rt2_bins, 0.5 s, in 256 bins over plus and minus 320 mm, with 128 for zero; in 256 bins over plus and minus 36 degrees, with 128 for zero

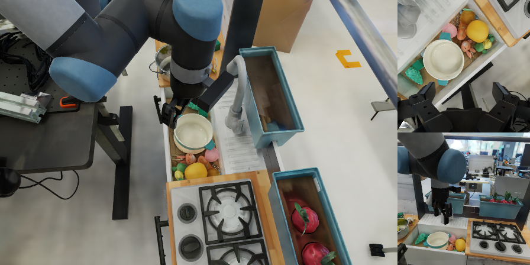R 565 -157 133, -12 -2 -99, -61 -79 9, 85. Camera 580 -488 669, 3 46 -89, 100 -5 1

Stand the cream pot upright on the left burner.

0 128 126 100 129 131 131 0
